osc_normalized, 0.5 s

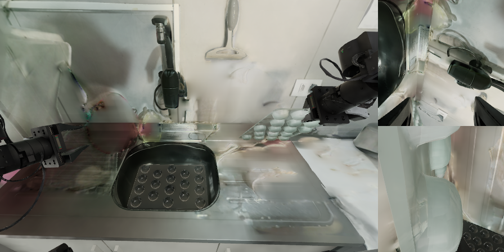R 339 -331 434, 58 0 -82, -82 0 -58, 17. L 278 338 391, 86 -34 -38, 46 21 86, 55. Camera -60 17 693, 80 1 -60, 2 -100 1

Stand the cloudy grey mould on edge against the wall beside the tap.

[0.194, 0.029, -0.145, 0.006, 0.145, 0.011, 1.00, 0.002, 0.007, -0.001, 0.003, -0.002, 0.009, -0.14]
